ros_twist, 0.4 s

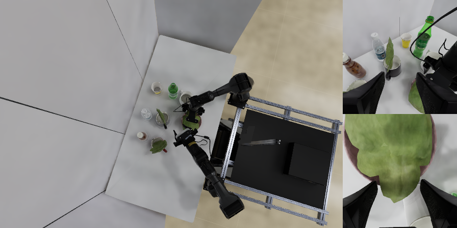R 270 -94 70, -2 5 -100, 100 6 -2, 78. L 311 61 245, 63 -51 -59, -62 -78 0, 55. Camera 313 180 1351, 6 -17 -98, -95 -32 -1

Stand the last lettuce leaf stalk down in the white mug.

right_twist: {linear: {x: 0.000, y: 0.000, z: -0.002}, angular: {x: 0.00, y: 0.00, z: 0.00}}
right_gripper: {position: 0.072}
left_twist: {linear: {x: 0.000, y: 0.000, z: 0.000}, angular: {x: 0.00, y: 0.00, z: 0.00}}
left_gripper: {position: 0.055}
